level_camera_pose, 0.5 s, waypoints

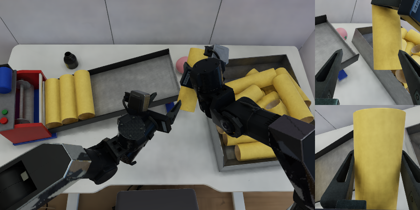R 115 604 437, -12 45 89, 95 32 -4, 54. L 30 625 343, 53 16 83, 82 -32 -46, 77. Camera 863, 1 88 47, 100 -1 0
R529651359488545589595532496054 L507656336553516583582468454077

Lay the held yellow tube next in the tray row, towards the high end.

R524652359493540591591539490042 L510656335559508580578468446078
